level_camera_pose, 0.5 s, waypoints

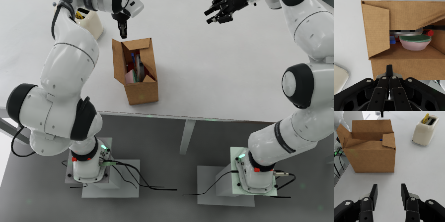R 185 812 801, -81 58 -12, -14 0 99, 42. L -171 837 718, -6 100 -3, 15 -2 -99, 0. Camera 1129, 1 91 41, 100 -1 0
R546703450419558488486500599042 L457709429494600497515498401000

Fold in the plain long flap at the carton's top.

L440709419498600499513500401000
